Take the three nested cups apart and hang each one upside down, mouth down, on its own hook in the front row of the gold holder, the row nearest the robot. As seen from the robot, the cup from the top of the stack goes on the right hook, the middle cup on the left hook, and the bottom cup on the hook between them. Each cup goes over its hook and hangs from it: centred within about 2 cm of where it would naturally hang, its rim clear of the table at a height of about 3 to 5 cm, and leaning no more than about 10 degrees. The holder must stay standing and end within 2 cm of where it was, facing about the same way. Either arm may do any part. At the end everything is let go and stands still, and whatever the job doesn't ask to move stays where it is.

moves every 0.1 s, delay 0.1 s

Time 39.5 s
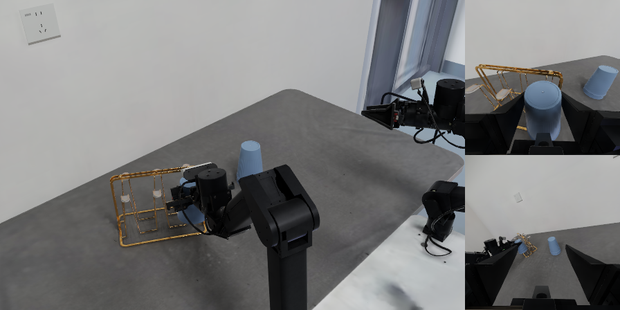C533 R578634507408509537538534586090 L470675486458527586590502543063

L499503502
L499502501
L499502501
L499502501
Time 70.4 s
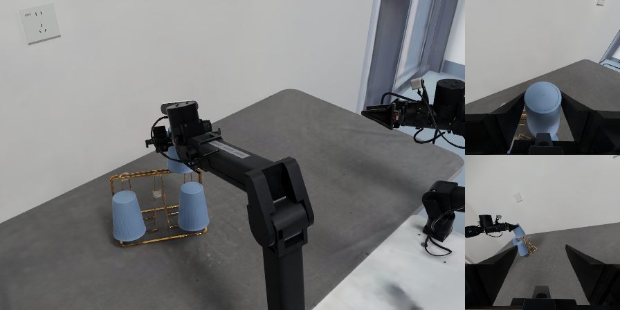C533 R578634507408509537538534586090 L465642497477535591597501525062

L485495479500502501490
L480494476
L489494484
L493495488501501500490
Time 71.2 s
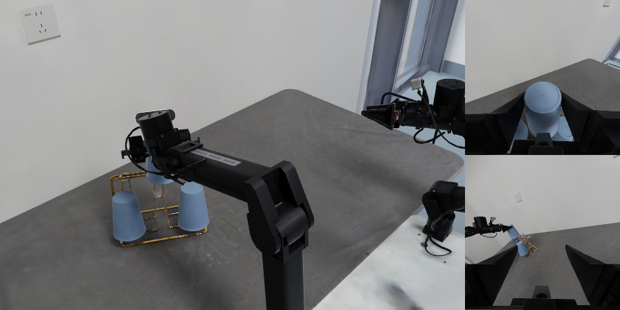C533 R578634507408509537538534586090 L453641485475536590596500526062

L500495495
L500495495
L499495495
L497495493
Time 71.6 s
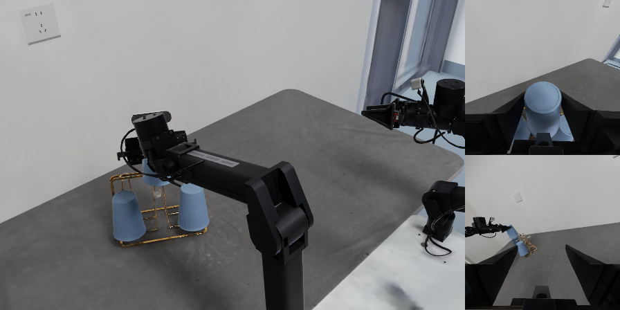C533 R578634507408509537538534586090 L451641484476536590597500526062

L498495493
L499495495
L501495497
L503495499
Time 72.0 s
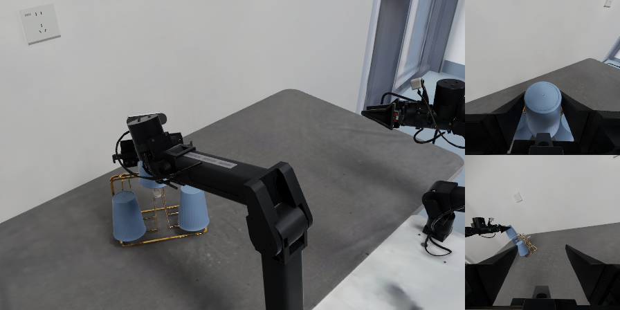C533 R578634507408509537538534586090 L449641481475536590596500526062

L503495499
L503495499
L503495499
L503495499
L503495499
L502496499
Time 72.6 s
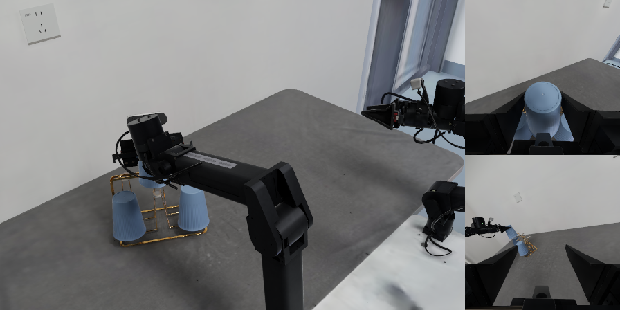C533 R578634507408509537538534586090 L450641481476535590597500525062

L501498499
hold
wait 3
L501509500
L501518500
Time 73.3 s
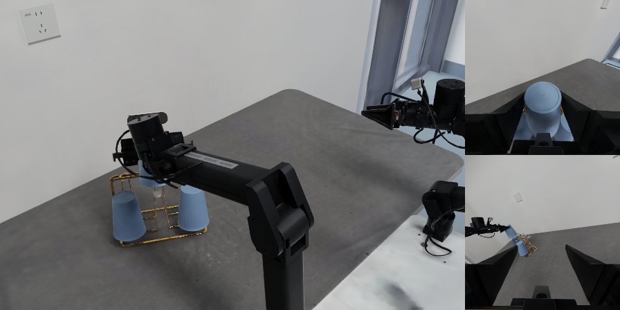C533 R578634507408509537538534586090 L450641481477535591597500525062

L500529500
L500533501
L500523502
L499523504
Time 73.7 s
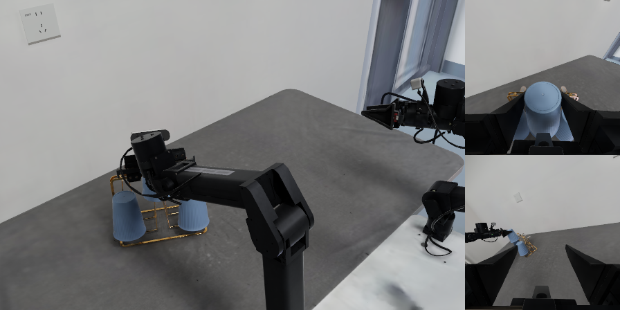C533 R578634507408509537538534586090 L451652480477536590597500525062

L498528505
L498528504
L498527504
L497524505
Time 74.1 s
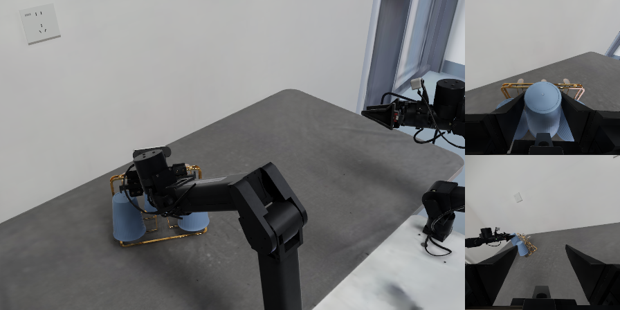C533 R578634507408509537538534586090 L450662481477536591597500525062

L497527505
L497523504
L498517503
L498514502
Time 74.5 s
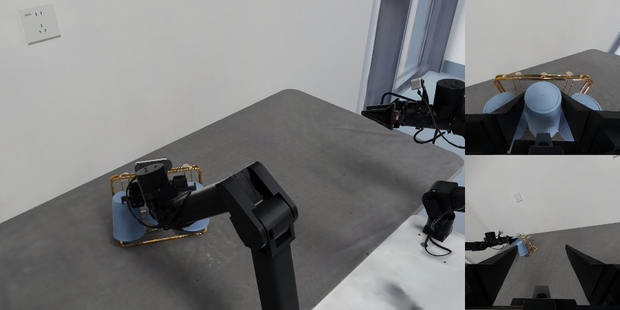C533 R578634507408509537538534586090 L450671482477535591597500524062

L498512502
L498510502
L498510502
L499510501
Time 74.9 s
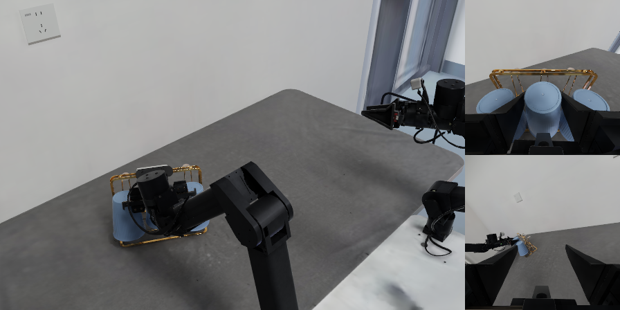C533 R578634507408509537538534586090 L450675482477535591597500524062

L499510501
L499509501
L498507501
L499504501
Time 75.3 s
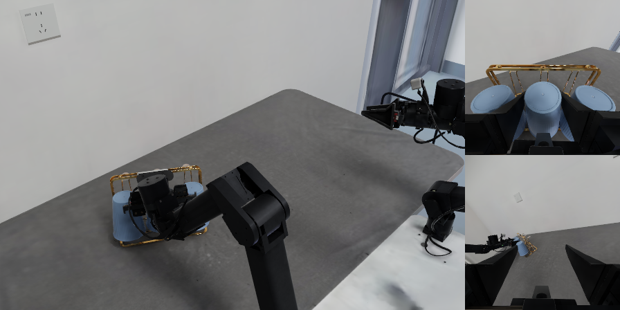C533 R578634507408509537538534586090 L450678482477535591597501524062

L499503501
L499503501
L499503501
L499503501
L499503500
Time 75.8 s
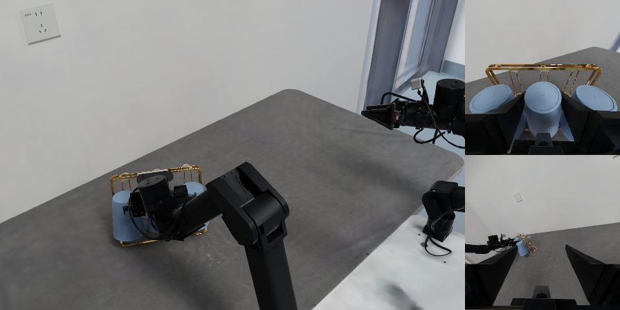C533 R578634507408509537538534586090 L450678483477534591597501524062

hold
hold
hold
L499500500500499500514
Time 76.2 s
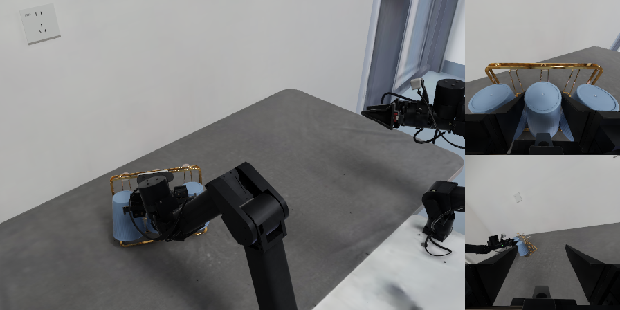C533 R578634507408509537538534586090 L450679483477535591597501525062

L500500500500499500513
L500500500500500500511
hold
hold
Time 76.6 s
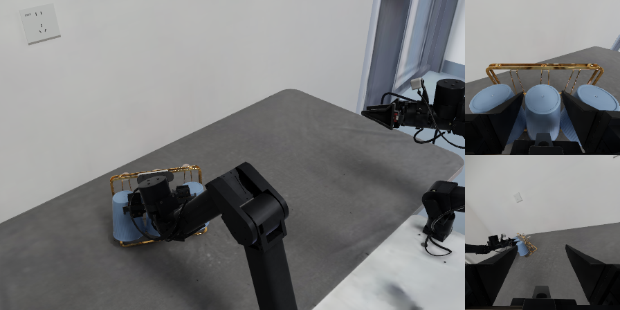C533 R578634507408509537538534586090 L450678483476534591597501525073

hold
L502495495
L504489489
L506479480
L507474474
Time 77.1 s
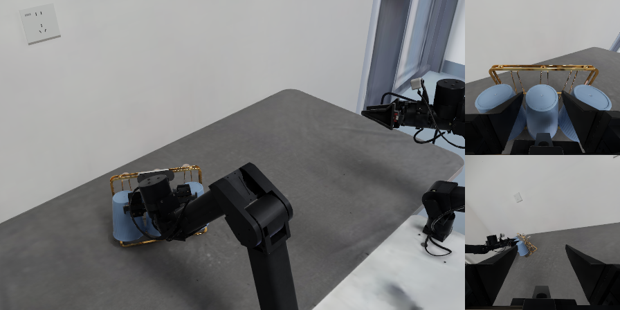C533 R578634507408509537538534586090 L450676480476534591597501525073

L508472471
L509473470
L508477473
L507480477
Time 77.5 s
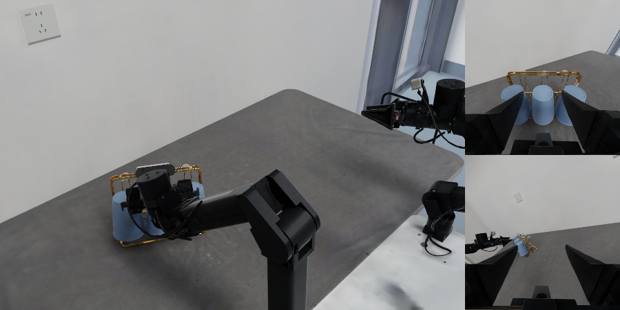C533 R578634507408509537538534586090 L452665471475533591597501526073

L507487483
L506491487
L504496493
L502499497
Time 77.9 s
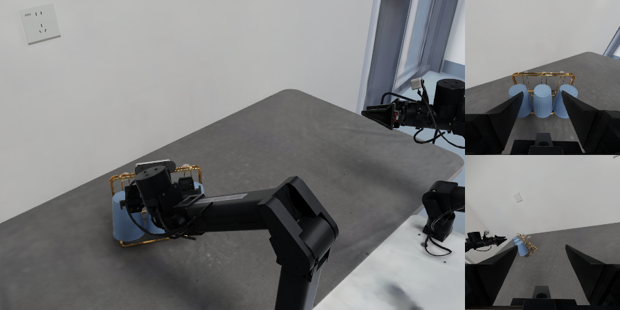C533 R578634507408509537538534586090 L454658464476534591597501525073

hold
hold
hold
hold
hold
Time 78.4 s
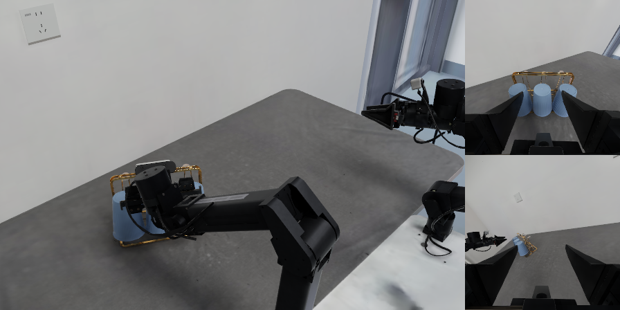C533 R578634507408509537538534586090 L455659463476534591597501525073

hold
hold
hold
hold
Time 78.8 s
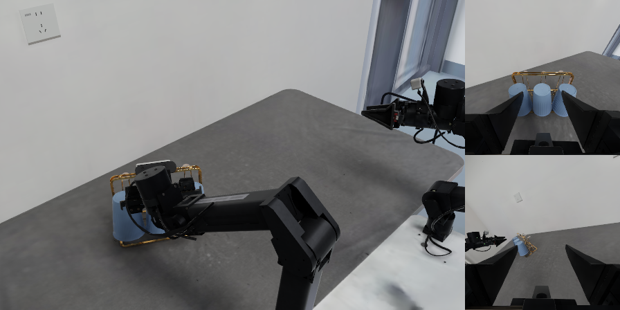C533 R578634507408509537538534586090 L455658463477535591597501525073

hold
hold
hold
hold
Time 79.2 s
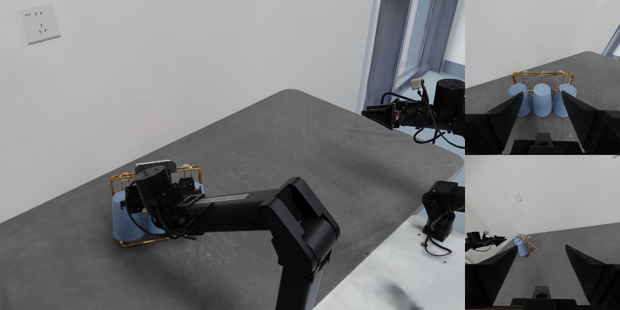C533 R578634507408509537538534586090 L455658463476534591597501525073

hold
hold
hold
hold
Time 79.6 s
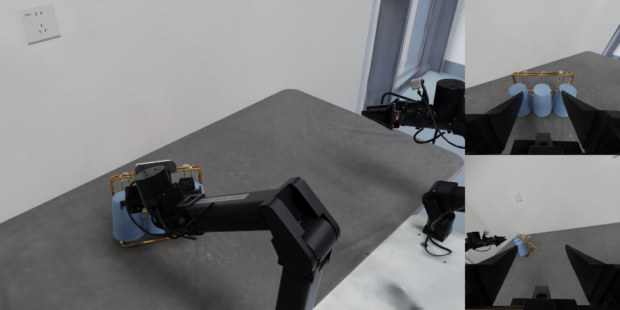C533 R578634507408509537538534586090 L455658463476534591597501525073

done
